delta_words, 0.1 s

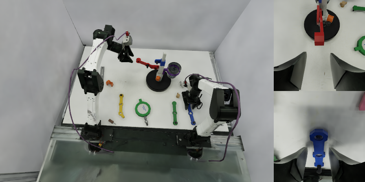R 367 912 360, 2 100 -7, 100 -1 9, 44. L -32 680 602, 90 43 -4, -4 0 -100, 47. Camera 930, 0 88 47, 100 0 0

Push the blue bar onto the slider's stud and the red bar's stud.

R left 1 down 3 near 1 tipaway 0 close 1 L tipaway 0 close 1
